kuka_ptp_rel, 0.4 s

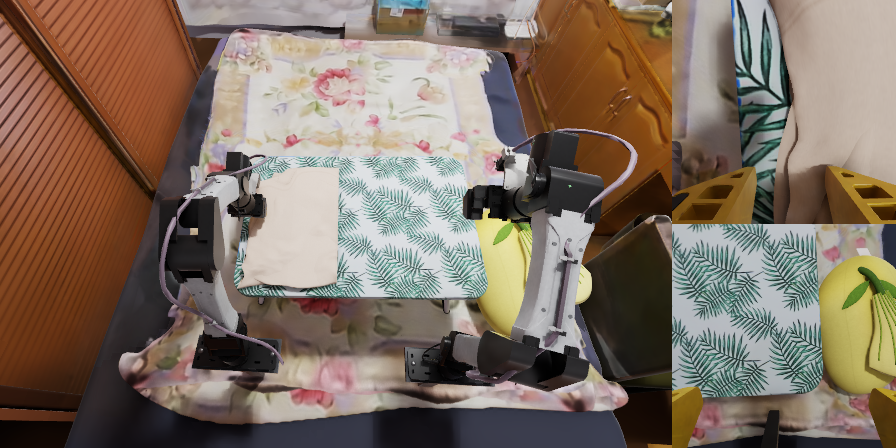R joints -12 76 97 -85 -5 -11, 268 -302 584, 46 -1 -89, 0 -100 1, 94. L joints 4 108 69 -34 1 2, 397 289 306, 28 1 -96, 4 -100 0, 38. Camera -140 8 1198, 50 3 -87, 6 -100 0

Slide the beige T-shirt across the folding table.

L: PTP_REL {A1 -0.02, A2 -0.11, A3 0.22, A4 0.25, A5 -0.19, A6 -0.14}
L: GRIP(0.0)
